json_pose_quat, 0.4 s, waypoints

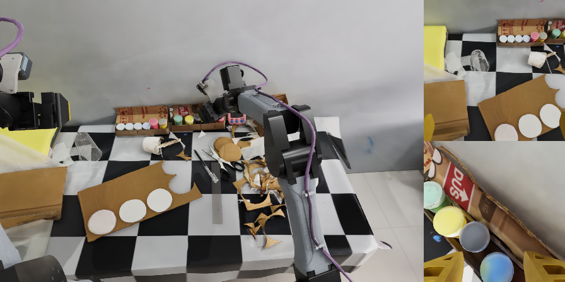R 585 -29 82, 53 51 -68, 69 -72 -1, 40. L 299 317 361, 69 -2 -72, -1 -100 1, 93. Camera -110 2 723, 66 -5 -75, -7 -100 0
{"right": {"position": [0.585, -0.029, 0.082], "rotation": [0.151, -0.852, -0.339, -0.369], "gripper": 0.040}, "left": {"position": [0.299, 0.317, 0.361], "rotation": [0.008, 0.928, -0.003, 0.373], "gripper": 0.093}}

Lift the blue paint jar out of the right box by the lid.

{"right": {"position": [0.583, -0.031, 0.063], "rotation": [0.150, -0.854, -0.338, -0.365], "gripper": 0.039}, "left": {"position": [0.300, 0.317, 0.361], "rotation": [0.009, 0.928, -0.004, 0.373]}}
